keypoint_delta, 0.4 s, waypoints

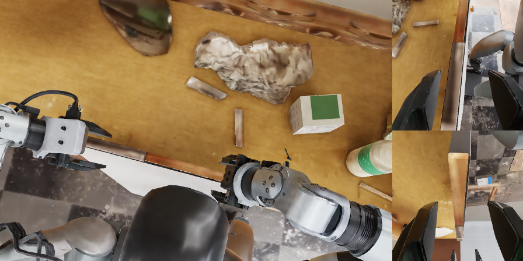R 38 704 47, -45 88 15, -30 1 -95, 46. L -157 687 90, 76 64 -14, -17 -1 -99, 46. Camera 897, 0 98 18, 100 0 0

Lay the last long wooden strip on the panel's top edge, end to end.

done
